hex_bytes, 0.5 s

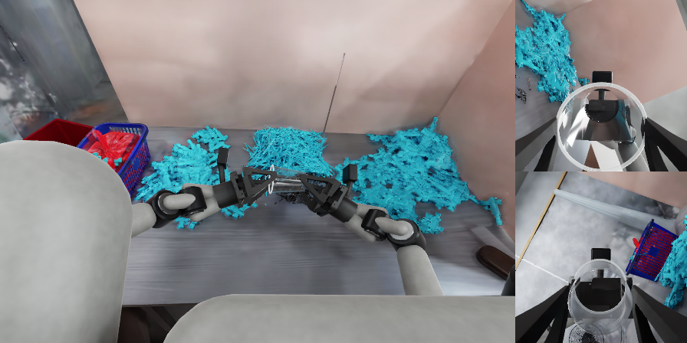R 108 460 409, -83 -31 46, -9 90 43, 50. L 31 452 408, 93 -6 35, 10 -91 -41, 66. Base. Camera 642, 0 72 69, 100 0 0

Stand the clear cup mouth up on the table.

7D78337ED9578C28DF72482E84E81B9877528A54B3800800800
